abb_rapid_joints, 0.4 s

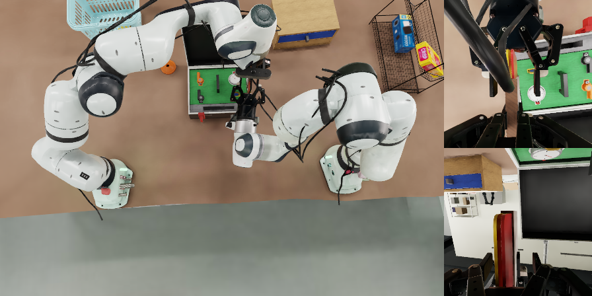R joints 68 24 17 -134 -93 74 -22, 320 -115 233, 98 -15 16, 16 99 1, 63. L joints -34 42 -45 -73 34 105 110, 346 -121 252, 7 -1 -100, 16 99 0, 17. Camera -156 16 1217, 20 0 -98, -6 -100 -1
T_ROB_R: MoveAbsJ [68.1,24.4,17.0,-134.3,-93.1,74.3,-22.1], vmax, fine, tool0;
T_ROB_R: g_MoveTo 63.3;
T_ROB_L: MoveAbsJ [-33.8,42.0,-45.4,-72.9,34.4,104.6,110.3], vmax, fine, tool0;
T_ROB_L: g_MoveTo 16.6;

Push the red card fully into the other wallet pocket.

T_ROB_R: MoveAbsJ [72.7,27.1,20.4,-132.2,-86.4,69.3,-20.8], vmax, fine, tool0;
T_ROB_R: g_MoveTo 62.8;
T_ROB_L: MoveAbsJ [-33.9,41.9,-45.3,-73.1,33.9,104.4,110.2], vmax, fine, tool0;
T_ROB_L: g_MoveTo 0.3;
